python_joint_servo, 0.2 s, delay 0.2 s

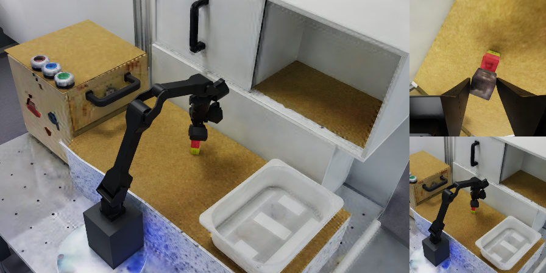R joints -4 115 99 -68 -16 41, 412 18 119, 14 27 -95, -67 -68 -29, 35. Camera -565 -838 1184, 59 48 -65, 67 -74 6
arm.servo_j([-0.075, 2.004, 1.736, -1.182, -0.283, 0.709])
arm.gripper.move(0.035)

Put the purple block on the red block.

arm.servo_j([-0.090, 2.037, 1.755, -1.173, -0.286, 0.692])
arm.gripper.move(0.017)
